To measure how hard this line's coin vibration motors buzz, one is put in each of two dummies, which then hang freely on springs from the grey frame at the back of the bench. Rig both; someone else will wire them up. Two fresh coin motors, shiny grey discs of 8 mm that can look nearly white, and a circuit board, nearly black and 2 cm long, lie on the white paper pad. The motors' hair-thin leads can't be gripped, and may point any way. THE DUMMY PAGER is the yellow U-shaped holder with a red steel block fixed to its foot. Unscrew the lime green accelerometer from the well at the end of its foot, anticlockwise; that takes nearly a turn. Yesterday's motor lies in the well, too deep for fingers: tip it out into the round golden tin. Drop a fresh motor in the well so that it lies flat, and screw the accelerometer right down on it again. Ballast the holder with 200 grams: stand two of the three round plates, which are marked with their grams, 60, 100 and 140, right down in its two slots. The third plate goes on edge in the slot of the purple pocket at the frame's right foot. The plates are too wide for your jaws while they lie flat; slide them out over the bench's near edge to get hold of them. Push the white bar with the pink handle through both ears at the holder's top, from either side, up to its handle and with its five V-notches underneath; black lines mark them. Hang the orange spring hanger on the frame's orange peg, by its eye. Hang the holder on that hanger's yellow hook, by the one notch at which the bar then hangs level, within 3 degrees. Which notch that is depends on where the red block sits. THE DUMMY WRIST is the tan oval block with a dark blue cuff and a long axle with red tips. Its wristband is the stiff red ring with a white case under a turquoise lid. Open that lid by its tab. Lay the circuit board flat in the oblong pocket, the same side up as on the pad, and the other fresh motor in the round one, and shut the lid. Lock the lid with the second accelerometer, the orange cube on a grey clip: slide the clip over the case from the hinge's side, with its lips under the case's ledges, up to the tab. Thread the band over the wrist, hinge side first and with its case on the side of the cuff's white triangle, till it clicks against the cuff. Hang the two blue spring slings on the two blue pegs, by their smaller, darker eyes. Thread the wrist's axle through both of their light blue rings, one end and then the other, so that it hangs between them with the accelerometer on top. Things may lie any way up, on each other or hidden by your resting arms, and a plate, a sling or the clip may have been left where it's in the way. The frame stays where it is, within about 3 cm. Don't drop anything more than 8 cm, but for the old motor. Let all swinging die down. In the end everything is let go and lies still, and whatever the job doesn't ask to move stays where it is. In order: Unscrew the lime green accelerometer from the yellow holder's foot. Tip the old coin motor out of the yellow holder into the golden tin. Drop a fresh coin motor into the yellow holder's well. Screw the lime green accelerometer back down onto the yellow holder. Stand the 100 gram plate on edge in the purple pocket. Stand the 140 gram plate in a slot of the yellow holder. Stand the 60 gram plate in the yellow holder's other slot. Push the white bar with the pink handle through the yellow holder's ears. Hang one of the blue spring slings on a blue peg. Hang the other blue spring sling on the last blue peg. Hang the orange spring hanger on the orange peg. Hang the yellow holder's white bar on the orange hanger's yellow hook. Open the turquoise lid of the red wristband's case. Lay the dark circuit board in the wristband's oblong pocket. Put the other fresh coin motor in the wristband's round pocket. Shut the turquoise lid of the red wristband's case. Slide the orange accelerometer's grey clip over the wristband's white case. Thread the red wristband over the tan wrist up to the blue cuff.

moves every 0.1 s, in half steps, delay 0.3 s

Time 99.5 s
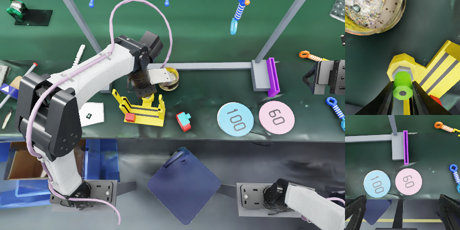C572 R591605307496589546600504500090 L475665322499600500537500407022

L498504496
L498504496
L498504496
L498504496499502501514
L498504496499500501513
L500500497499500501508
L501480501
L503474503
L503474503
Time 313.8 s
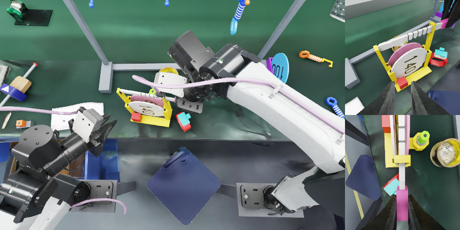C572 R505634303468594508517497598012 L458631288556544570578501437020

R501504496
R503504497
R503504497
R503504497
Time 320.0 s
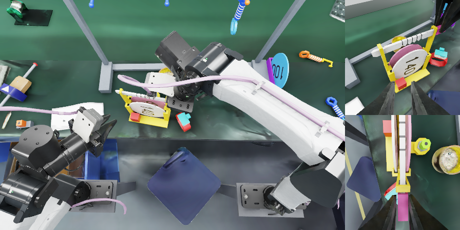C572 R499635303470595507517498598013 L458631288556544570578501437020

R499496501501500501495
R499496501501500501506
R499496501
R499496501
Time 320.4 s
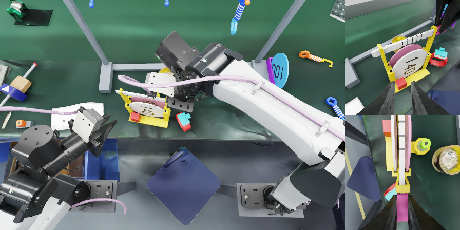C572 R499635303470595507517498598012 L458631288556544570578501437020

R499496501
R499496501
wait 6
R499498501500500500509
R496496502
R494496503
R493496502
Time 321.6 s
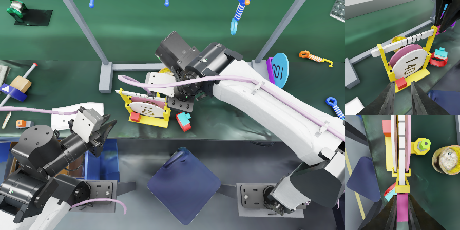C572 R499635303469595507517498598012 L458631288556544570578501437020

R492496503
R492496503
R492498503
R492498503
R492498503
R492498503
R492498503
R492498503
R494500503
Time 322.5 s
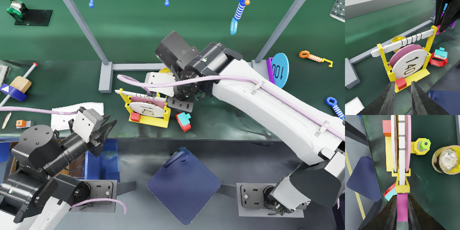C572 R499635303470595507517498599012 L458631288556544570578501437020

hold
hold
hold
R499500501501500501514
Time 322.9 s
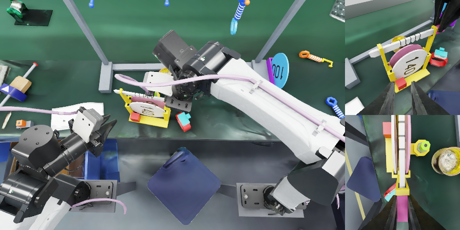C572 R498635303470595507517498599012 L458631288556544570578501437020

R499500501501500501514
R501502499500500500508
R505504494
R507506493
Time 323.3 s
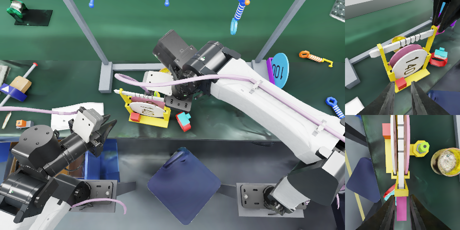C572 R497634304469595508517497598021 L458631288556544570578501437020

R507506493
R507504493
R507506493
R507504493
R505504494
R504504496
R503502497
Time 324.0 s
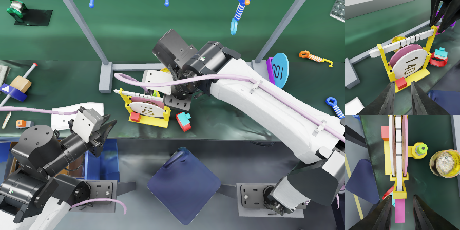C572 R497634304468594508517497598025 L458631288556544570578501437020

hold
hold
hold
hold
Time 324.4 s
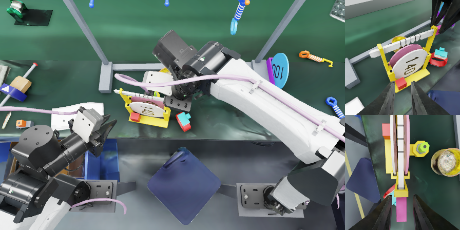C572 R498635304469595508517498598025 L458631288556544570578501437020

R503494500
R504486501501500501500
R506478500503500503500
R507470501504502504500
R509460502506502505500
R511450502506502505500
R513444504506502505500
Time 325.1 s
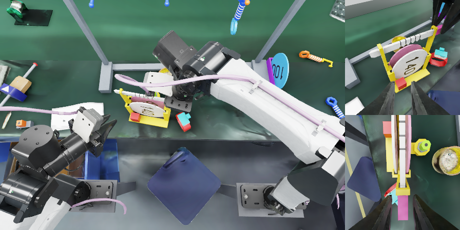C572 R498635303470595507517499598025 L458631288556544570578501437020

R512440505506502505500
R511438502508502510500
R516440501508502510500
R523438502514508521528
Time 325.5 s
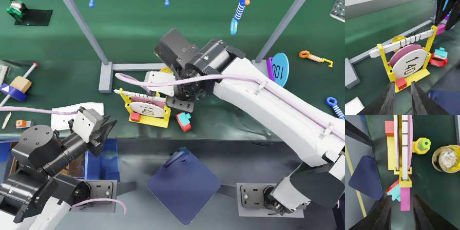C572 R499632302470595507517499598025 L458631288556544570578501437020

R524436503518512530528
R530436506523518546515
R525432514531522558500
R523432529538524568500
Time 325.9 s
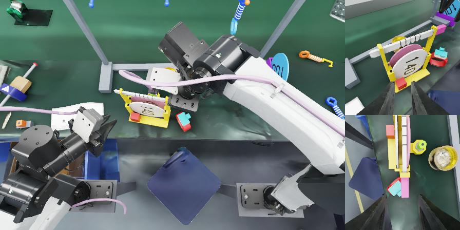C572 R502626301467594510519496598045 L458631288556544570578501437020

R520426540544526576500
R525420558550524581500
R530412571555524585500
R539408587559520584500
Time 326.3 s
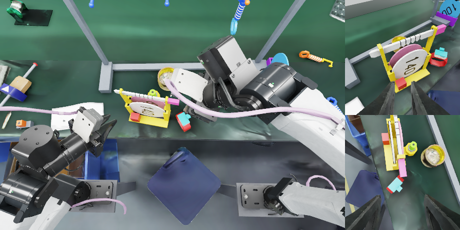C572 R511621299450583525531491595053 L458631288556544570578501437020

R545406593562516581500
R554408604561512575500
R563408606563508571500
R570408613561504561500
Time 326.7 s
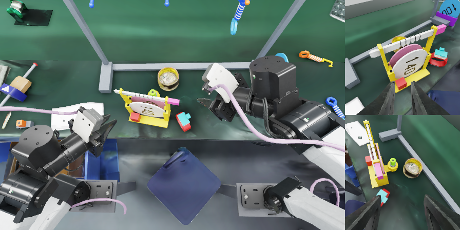C572 R522619307432556548550487586053 L458631288556544570578501437020

R577416617556500554500
R582422615546498545500
R586426611537498537500
R578420601523498532500
